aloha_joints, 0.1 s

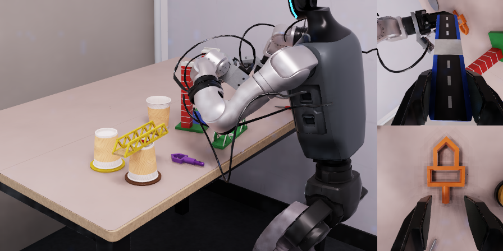R joints -48 -66 29 3 45 72 29, 300 -246 35, 31 17 -93, 48 -88 0, 37. L joints -49 40 -20 -15 44 -49 -43, 268 -39 156, 28 -87 -41, 37 49 -79, 36. Camera -489 1169 564, 55 -75 -37, -80 -60 1
[-0.856, 0.701, -0.345, -0.262, 0.767, -0.851, -0.744, 0.44, -0.841, -1.156, 0.511, 0.055, 0.781, 1.262, 0.499, 0.46]

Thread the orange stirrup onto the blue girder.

[-0.856, 0.701, -0.345, -0.262, 0.767, -0.851, -0.744, 0.29, -0.831, -1.129, 0.533, 0.082, 0.760, 1.234, 0.496, 0.47]
